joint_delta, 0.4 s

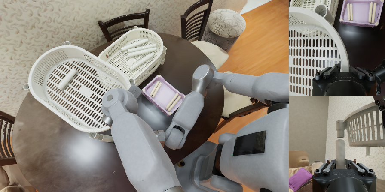R joints -19 70 -59 99 42 5 59, 571 121 310, 93 37 8, 36 -93 7, 26. L joints -67 -74 109 -85 -70 24 49, 546 11 381, 20 -23 -95, -95 18 -24, 12. Camera 368 218 1107, 15 -40 -90, -93 -36 0

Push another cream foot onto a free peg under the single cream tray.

R516500519524537457505474 L500500500500500500500488
